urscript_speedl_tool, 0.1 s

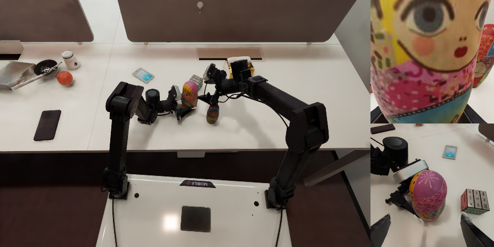R 87 699 583, -78 54 31, 37 2 93, 86. L 31 820 604, 95 11 28, 28 -3 -96, 73. Camera 866, 1 86 51, 100 -1 0

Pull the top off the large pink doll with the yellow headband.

speedl(in_tool([-0.003, -0.003, 0.000, 0.00, 0.00, 0.00]), a=5) # right
rq_move(1) # right
speedl(in_tool([-0.009, 0.000, -0.001, 0.00, 0.00, 0.00]), a=5) # left
rq_move(86) # left
